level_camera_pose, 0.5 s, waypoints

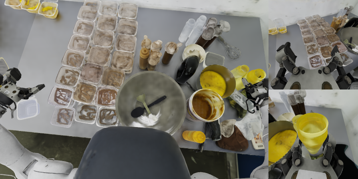R 652 758 271, -12 27 95, 99 -1 12, 76. L -427 564 209, 47 30 83, 87 -1 -49, 121. Camera 907, 0 97 26, 100 0 0
R663690318488527595599499512076 L393641302547530583587499451121

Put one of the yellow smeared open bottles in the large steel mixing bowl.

R668665310492530595596478515035
